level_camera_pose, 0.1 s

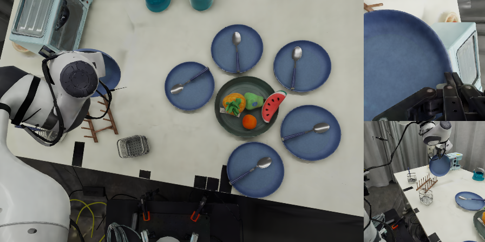R -477 597 274, -64 64 41, -52 -76 39, 4. Camera 926, -15 98 12, 99 15 0
R381649319436564541448424539004

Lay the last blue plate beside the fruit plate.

R389646318438573531443432546000
